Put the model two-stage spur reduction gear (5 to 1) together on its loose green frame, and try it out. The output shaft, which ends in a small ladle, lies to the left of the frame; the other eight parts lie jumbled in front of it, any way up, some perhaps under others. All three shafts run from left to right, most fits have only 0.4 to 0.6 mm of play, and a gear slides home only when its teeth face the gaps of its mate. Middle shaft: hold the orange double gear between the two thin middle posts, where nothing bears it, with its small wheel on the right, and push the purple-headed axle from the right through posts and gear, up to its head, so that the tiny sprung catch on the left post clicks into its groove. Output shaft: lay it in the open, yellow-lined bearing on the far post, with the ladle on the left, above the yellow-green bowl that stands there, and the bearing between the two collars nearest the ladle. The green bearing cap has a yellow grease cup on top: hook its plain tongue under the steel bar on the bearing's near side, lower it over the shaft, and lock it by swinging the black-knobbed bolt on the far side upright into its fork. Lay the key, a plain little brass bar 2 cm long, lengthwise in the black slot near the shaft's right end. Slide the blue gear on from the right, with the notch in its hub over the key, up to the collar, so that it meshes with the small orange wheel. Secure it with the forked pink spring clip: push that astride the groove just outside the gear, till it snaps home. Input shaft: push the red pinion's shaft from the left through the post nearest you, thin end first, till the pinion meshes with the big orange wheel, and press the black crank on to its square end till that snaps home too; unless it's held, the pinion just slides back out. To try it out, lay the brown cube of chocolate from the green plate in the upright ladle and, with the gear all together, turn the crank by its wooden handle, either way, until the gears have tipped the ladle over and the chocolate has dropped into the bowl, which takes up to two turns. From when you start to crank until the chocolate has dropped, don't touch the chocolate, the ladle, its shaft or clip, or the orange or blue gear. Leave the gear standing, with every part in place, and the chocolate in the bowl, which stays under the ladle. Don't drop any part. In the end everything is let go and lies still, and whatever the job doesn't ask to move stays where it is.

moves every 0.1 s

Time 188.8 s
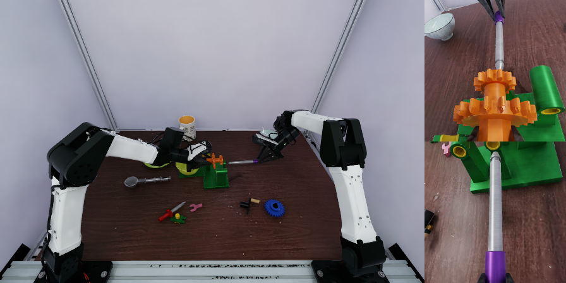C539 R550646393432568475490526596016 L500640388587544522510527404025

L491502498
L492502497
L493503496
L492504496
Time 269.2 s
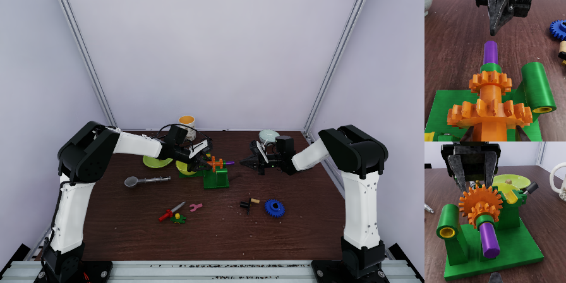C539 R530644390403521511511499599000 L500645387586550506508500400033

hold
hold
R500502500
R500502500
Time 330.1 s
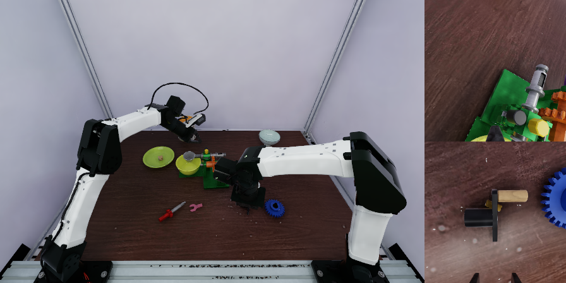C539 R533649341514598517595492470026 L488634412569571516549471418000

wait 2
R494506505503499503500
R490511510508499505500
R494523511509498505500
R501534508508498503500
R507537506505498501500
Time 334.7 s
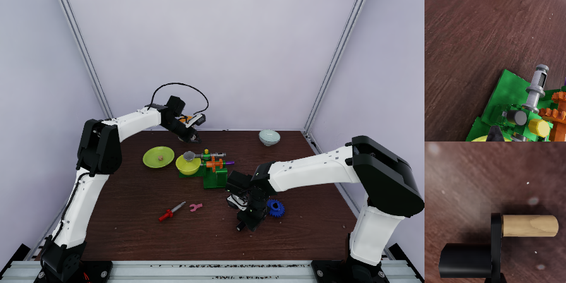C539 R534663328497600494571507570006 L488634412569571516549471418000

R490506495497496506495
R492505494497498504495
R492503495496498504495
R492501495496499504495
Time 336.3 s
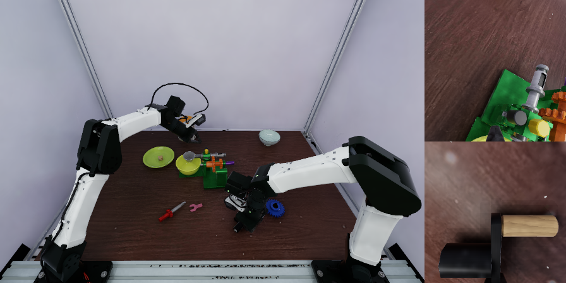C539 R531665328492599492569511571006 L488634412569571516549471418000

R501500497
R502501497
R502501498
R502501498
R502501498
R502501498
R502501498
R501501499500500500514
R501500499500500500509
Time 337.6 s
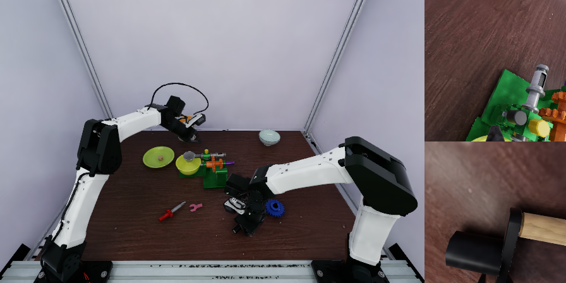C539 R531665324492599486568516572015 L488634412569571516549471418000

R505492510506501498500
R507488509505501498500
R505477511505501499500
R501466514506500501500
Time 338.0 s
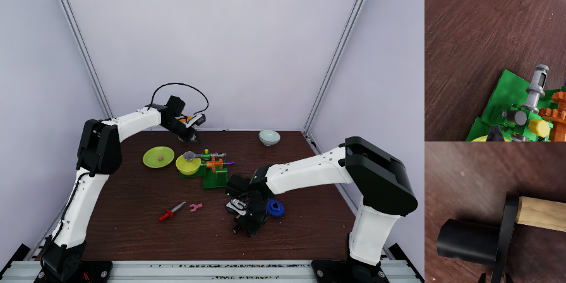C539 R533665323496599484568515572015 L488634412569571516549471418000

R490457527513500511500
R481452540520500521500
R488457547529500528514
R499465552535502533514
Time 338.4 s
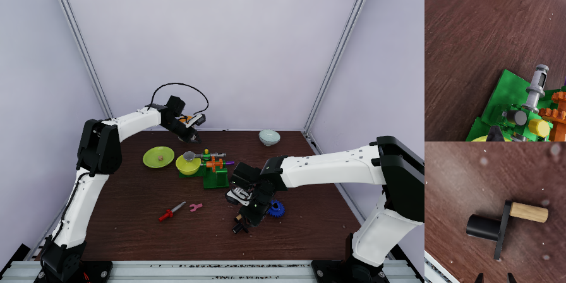C539 R532655328480598494564517575023 L488634412569571516549471418000

R512474547538503532509
R516473544540504531500
R508471545541504530500
R504471546540504528500
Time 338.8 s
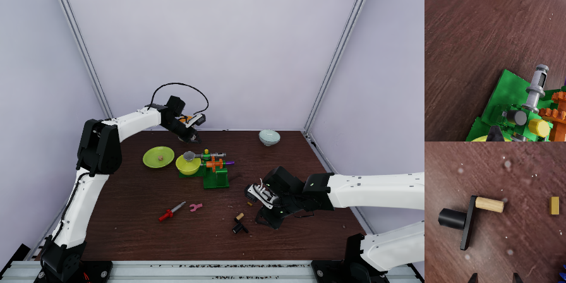C539 R541653332457588519561513579028 L488634412569571516549471418000

R503480548534505522500
R505488547529506517500
R505492541522507511500
R505493534517507508500
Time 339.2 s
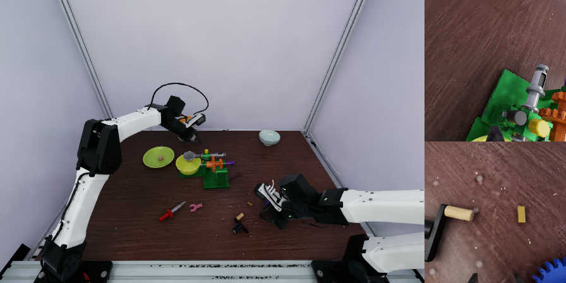C539 R545657339449579534561506579028 L488634412569571516549471418000

R499487528514505507500
R497485524512505506500
R496483521510505506500
R496484519509505505500
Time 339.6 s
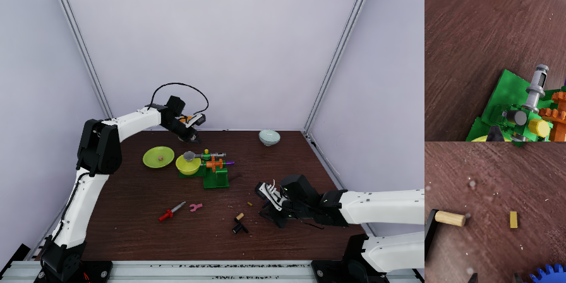C539 R545657341448577537562504579028 L488634412569571516549471418000

R498485518509505505500
R498486518508505505500
R499487516508505504500
R499489513506504503500
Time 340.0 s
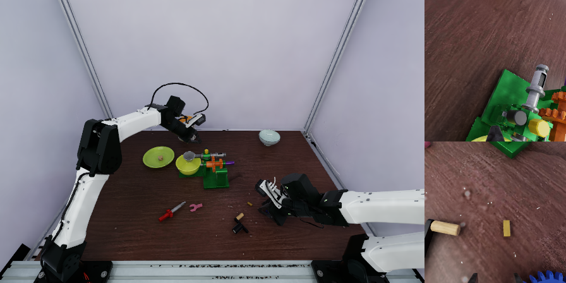C539 R545655344447573542563502577028 L488634412569571516549471418000

R499492508505502502500
R499495504502501501500
R500498502
hold
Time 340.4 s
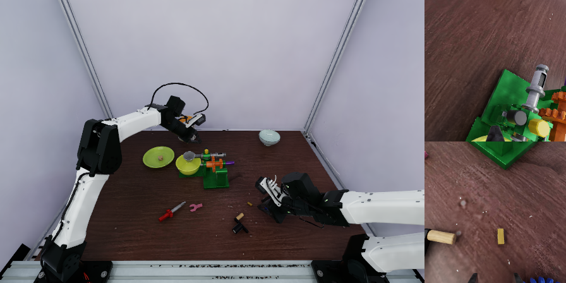C539 R545653345446571545565501576028 L488634412569571516549471418000

hold
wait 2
R494499505502498502500
R488498511504496504500
R484507518504496503500
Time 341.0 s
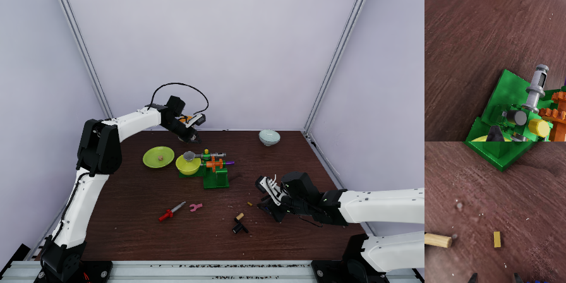C539 R545654347446570546565500576028 L488634412569571516549471418000

R481514523503496503500
R479518520502496502500
R477514519502496503500
R476503516503497505500
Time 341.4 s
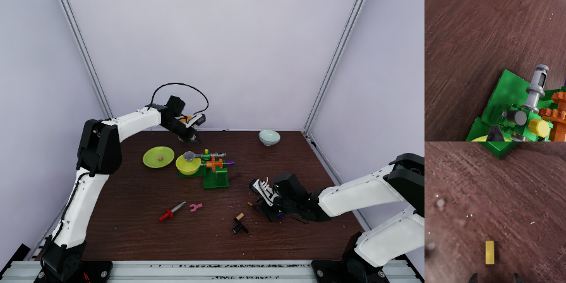C539 R542663352448573544564499577028 L488634412569571516549471418000

R480503512502497504500
R484502507501498503500
R488502504
R491501502
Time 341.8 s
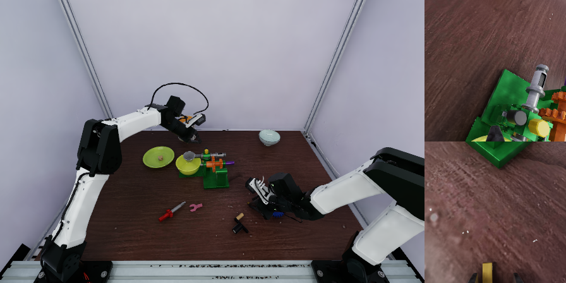C539 R539665354447572545564499577028 L488634412569571516549471418000

R493500500
R494500499
R494500499
R494500499
R494500499
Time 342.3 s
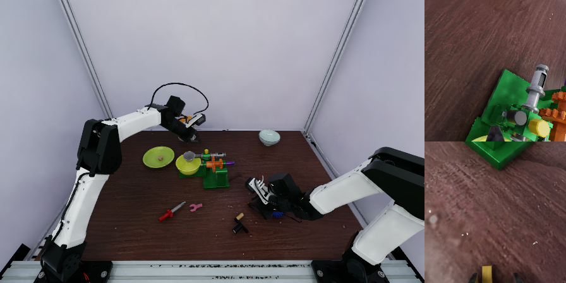C539 R539665355447572545564499577028 L488634412569571516549471418000

R495500499
R495500499
R496499498
R497499498
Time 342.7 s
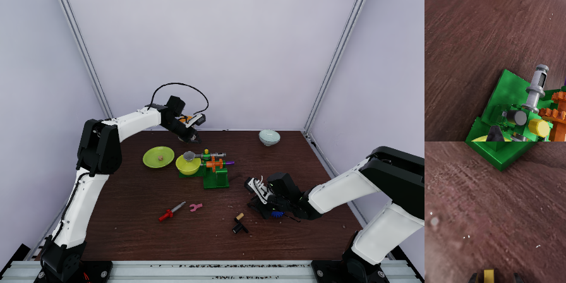C539 R538665355446572544563499578028 L488634412569571516549471418000

R498499499
hold
hold
hold
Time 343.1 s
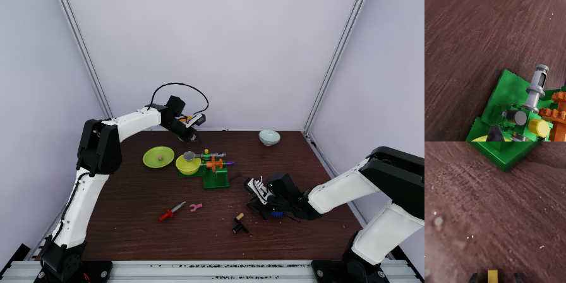C539 R538665354446572544562500578028 L488634412569571516549471418000

R500499501500500500472
R500499501500500500472
R500499501500500500486
R501500500500500499494
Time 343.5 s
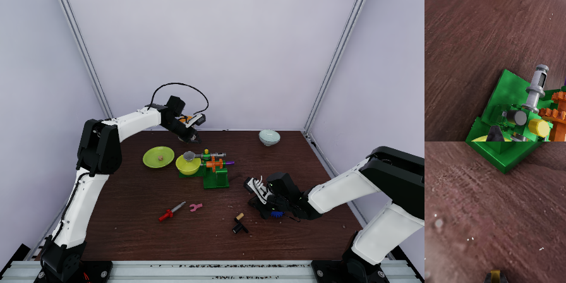C539 R537665354445571544562500578007 L488634412569571516549471418000

R501500500500500499494
R501501500500500499494
R502501499
R503502499499500498494
R506501496497500497494
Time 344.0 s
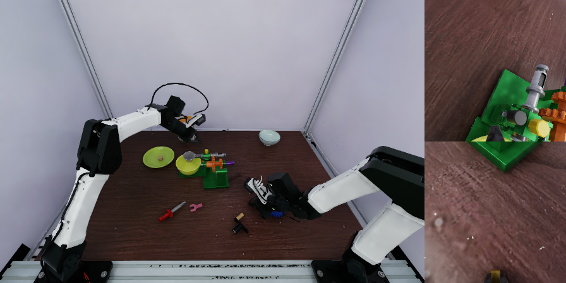C539 R538665354446572543562500578007 L488634412569571516549471418000

R509499493495500495494
R507485493495497495494
R503472494496494495494
R489452506500487498494
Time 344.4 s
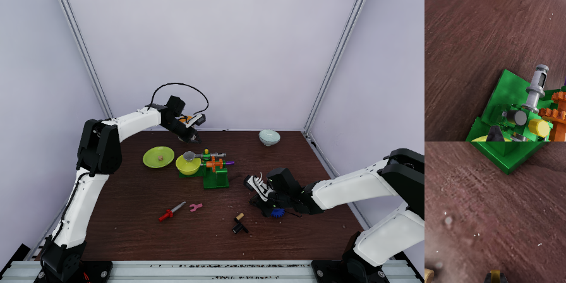C539 R537659354446574540560501580007 L488634412569571516549471418000

R479443514503480499494
R472442527505474500494
R468444534506470500494
R464454542508467501494
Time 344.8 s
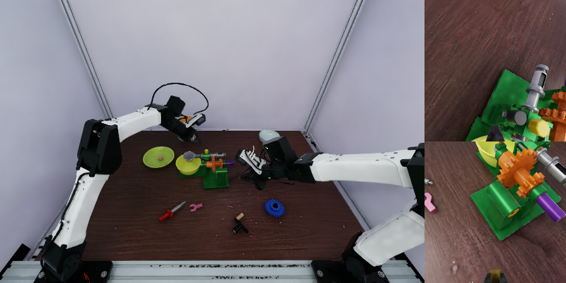C539 R526635367435567535544495590007 L488634412569571516549471418000

R462463546510464502494
R463476549513464504494
R465484552515465506494
R471496548515469507494
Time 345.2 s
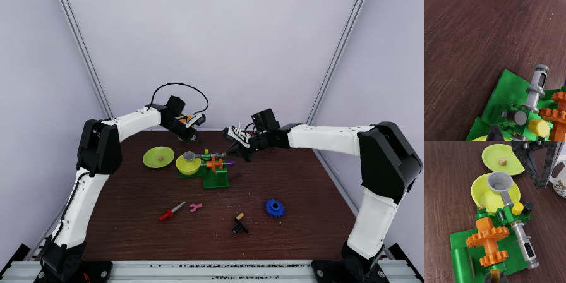C539 R513625388423560524517483597007 L488634412569571516549471418000

R476505544515472507494
R483513532512478506494
R488517525510483505494
R493518514507488504494
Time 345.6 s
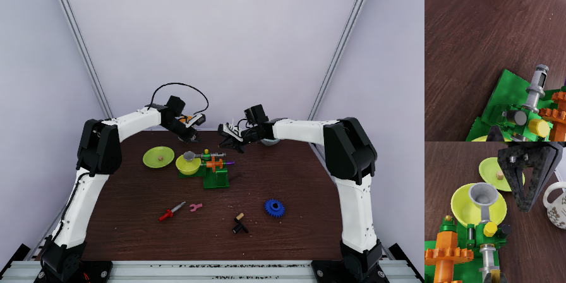C539 R508630400417554515500474596007 L488634412569571516549471418000

R496516509505492503494
R498513505504494503494
R499511503503496503494
R500509502502497503494
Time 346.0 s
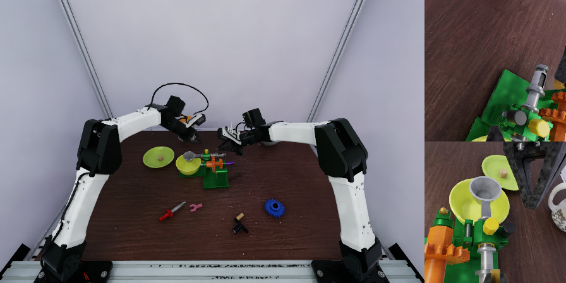C539 R506634402416553513497472596007 L488634412569571516549471418000

R502509501501497502494
R503509500
R503510499
R503509499
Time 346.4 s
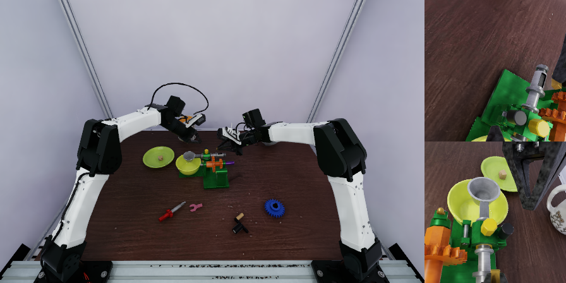C539 R506634402416552513496471595007 L488634412569571516549471418000

R503508499
R503507499
R503507499
R503507499
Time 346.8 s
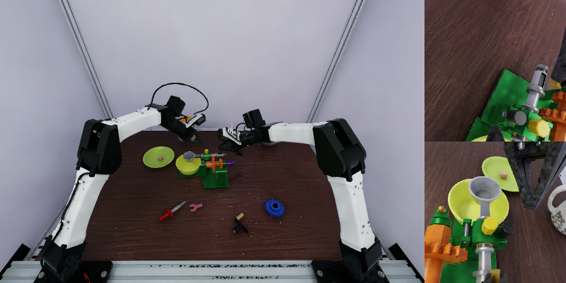C539 R506635402415552512495471595007 L488634412569571516549471418000

R502506498
R501504498
R500503497
R500502498
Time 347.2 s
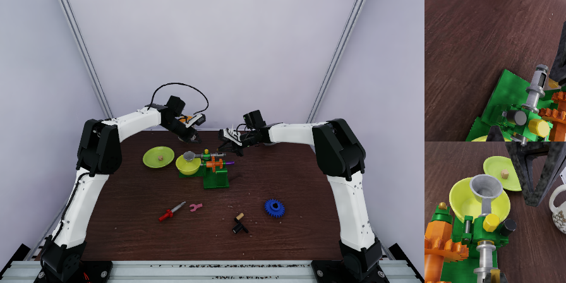C539 R507636402415552511495471595007 L488634412569571516549471418000

R500502499
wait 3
R499500500
R498500500500500501494
R499503501
R500505502501500502494
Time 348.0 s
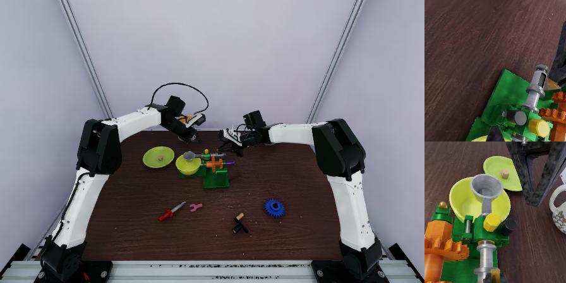C539 R507636402415551511495470595007 L488634412569571516549471418000

R501508502
R501509502499500502494
R501507502
R501503503
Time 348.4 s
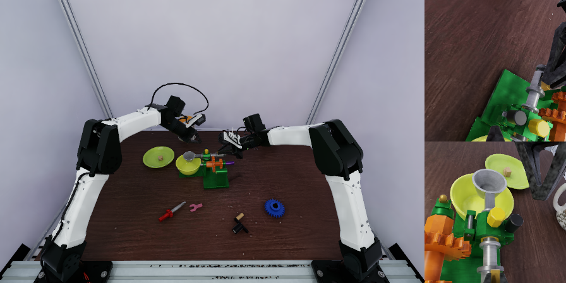C539 R507639402414551510494470595007 L488634412569571516549471418000

R501501502
R501499502
R501499502
R501499501
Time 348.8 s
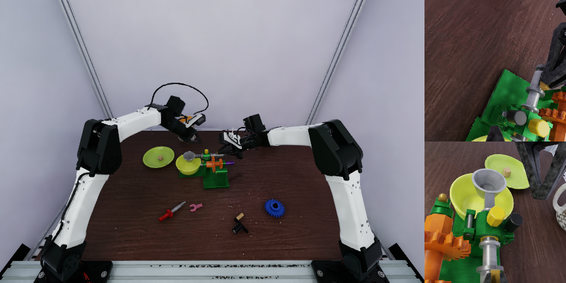C539 R507639402414550511494470595007 L488634412569571516549471418000

R501500501
R501500501
hold
hold
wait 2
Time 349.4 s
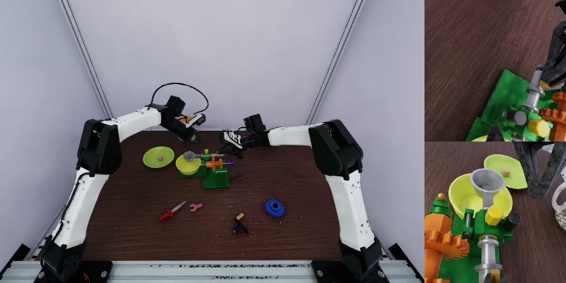C539 R507639402414550511495471595007 L488634412569571516549471418000

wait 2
R499501500
R500502501
R500504501
R501504501501500499494
R501504501
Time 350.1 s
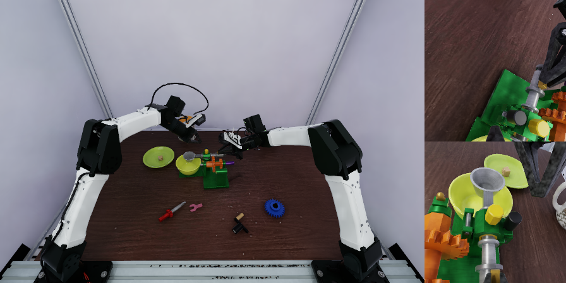C539 R507640403414550511495471596007 L488634412569571516549471418000

R501504500
R501504500
R501504500
R501504500
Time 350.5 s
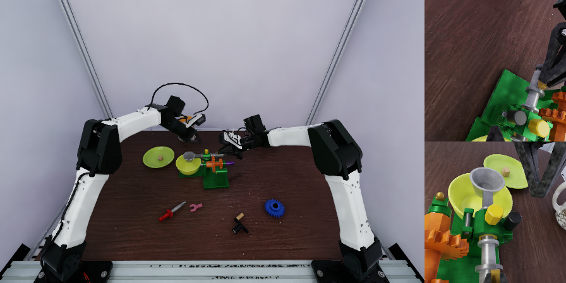C539 R507640403414549511495470595007 L488634412569571516549471418000

R501504500
R501504500
R501504500
R501504500
R501503500
R501503500
R501503500
R501503500
